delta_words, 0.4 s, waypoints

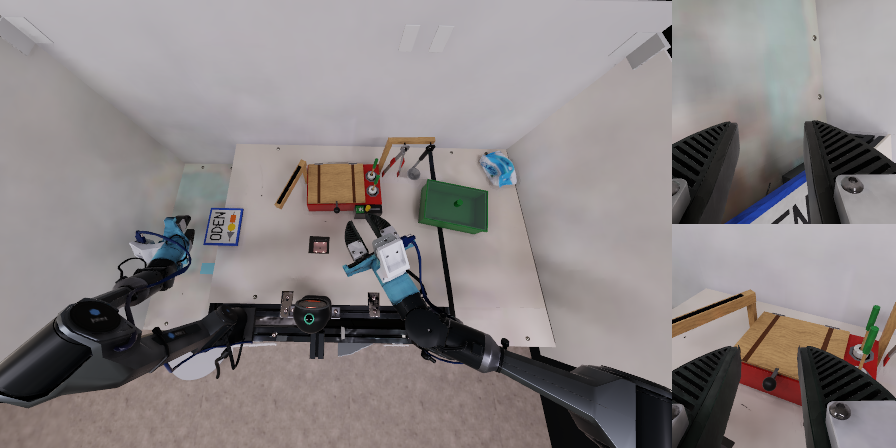R 65 463 138, -40 28 88, 91 -1 41, 36. L -492 661 185, -27 62 74, 13 -73 67, 40. Camera 691, 1 96 28, 100 -1 0

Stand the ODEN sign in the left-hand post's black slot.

R right 0 close 1 L right 9 down 22 near 36 tipaway 6 cw 8 tipright 8 close 1
